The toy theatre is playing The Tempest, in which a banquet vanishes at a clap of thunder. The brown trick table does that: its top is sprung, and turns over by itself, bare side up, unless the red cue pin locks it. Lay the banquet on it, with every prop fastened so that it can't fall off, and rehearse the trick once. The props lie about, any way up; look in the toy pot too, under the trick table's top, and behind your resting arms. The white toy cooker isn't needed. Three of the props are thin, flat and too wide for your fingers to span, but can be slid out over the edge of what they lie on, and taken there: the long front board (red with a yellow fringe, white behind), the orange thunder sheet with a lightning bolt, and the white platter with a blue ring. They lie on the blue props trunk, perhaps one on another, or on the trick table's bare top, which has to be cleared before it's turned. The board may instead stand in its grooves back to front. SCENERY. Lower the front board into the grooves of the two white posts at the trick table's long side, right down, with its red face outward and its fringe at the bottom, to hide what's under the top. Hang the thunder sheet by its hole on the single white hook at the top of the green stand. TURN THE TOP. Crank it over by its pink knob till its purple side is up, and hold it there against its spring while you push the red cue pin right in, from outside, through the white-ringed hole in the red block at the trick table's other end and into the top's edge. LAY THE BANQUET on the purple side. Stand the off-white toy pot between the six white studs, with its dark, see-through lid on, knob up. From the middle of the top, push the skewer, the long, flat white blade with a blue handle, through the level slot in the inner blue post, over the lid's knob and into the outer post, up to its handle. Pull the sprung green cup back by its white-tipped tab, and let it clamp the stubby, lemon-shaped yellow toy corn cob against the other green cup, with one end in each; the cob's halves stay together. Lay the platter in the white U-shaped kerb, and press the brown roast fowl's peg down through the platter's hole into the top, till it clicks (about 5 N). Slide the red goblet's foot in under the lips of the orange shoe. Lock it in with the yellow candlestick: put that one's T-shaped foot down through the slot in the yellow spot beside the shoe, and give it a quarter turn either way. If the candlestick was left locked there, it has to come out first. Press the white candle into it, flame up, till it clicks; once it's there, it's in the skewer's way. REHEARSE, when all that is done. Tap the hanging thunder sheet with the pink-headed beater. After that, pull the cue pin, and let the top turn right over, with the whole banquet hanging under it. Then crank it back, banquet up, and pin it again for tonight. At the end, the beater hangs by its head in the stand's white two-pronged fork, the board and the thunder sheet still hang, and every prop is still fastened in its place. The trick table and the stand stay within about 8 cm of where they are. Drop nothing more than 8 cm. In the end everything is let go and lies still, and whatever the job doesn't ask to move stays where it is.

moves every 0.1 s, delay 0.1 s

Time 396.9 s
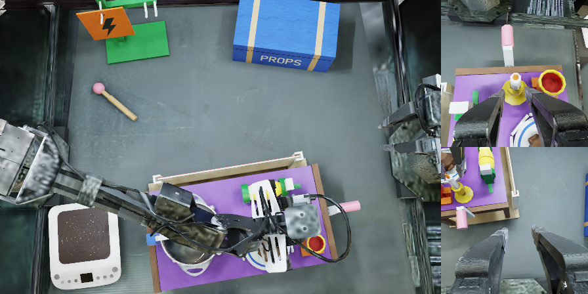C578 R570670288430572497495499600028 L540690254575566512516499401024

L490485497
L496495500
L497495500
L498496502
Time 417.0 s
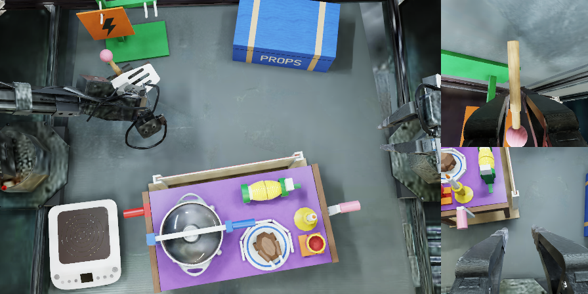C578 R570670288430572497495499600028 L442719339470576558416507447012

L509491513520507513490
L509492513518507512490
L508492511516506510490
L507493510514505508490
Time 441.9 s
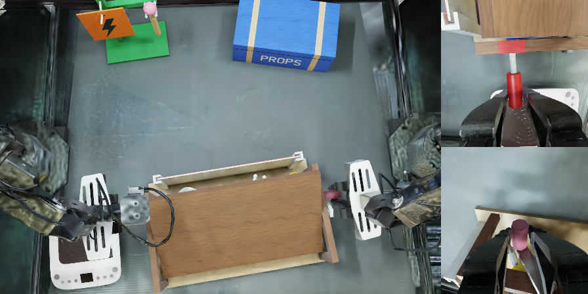C578 R561720269476595522516526405019 L450710257525597504514501401016

R498485510
R499485509
R499484508
R499484506
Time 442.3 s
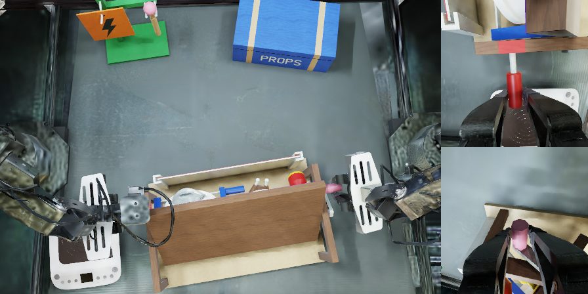C578 R560716271475594522516526405019 L450710257525597504514501401016

R499483504
R499484503
R500484502
R500485501
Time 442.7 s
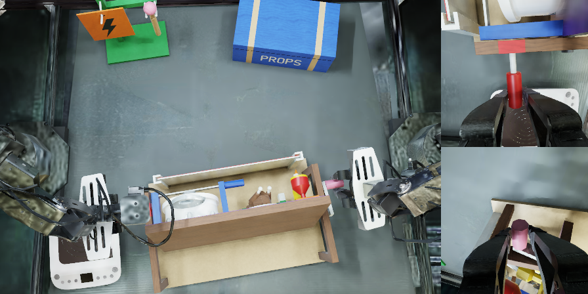C578 R560712273475594523516527405019 L450710257525597504514501401016

R500486499
R500486499
R500486498
R500486497
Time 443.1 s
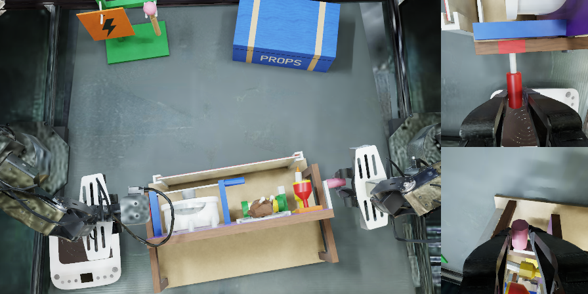C578 R560708273476594523516527405019 L450710257525597504514501401016

R501486496
R500485495
R501486494
R500486494
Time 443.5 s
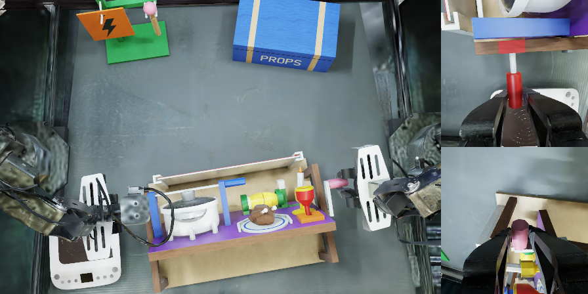C578 R560705272476594523516527405019 L450710257525597504514501401016

R501486492
R501487492
R501487490
R501487490
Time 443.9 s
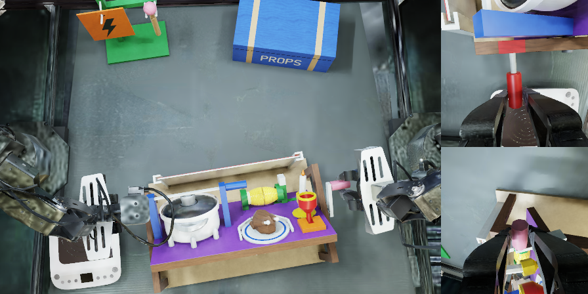C578 R561702271476594524516528405019 L450710257525597504514501401016

R501488488
R501489487
R502489486
R502490486
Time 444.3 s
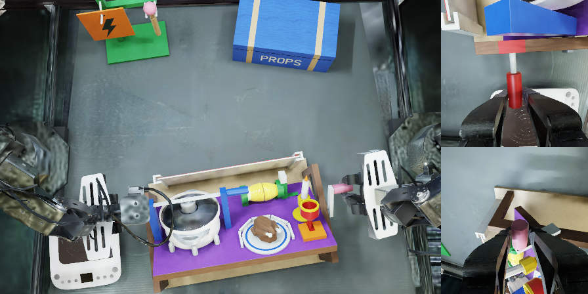C578 R561700269476594524515528405019 L450710257525597504514501401016

R501491485
R502493485
R502494485
R502495484
